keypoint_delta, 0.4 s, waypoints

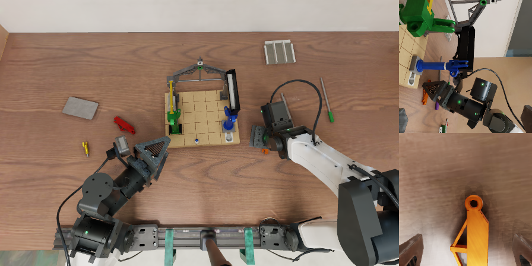R 225 763 251, 4 94 34, 99 1 -14, 71. L -87 580 160, 64 18 74, 15 -98 10, 92. Camera 784, 0 94 33, 100 0 0

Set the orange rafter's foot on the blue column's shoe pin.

R502507493496502498504502497 L500500500501496500499504500
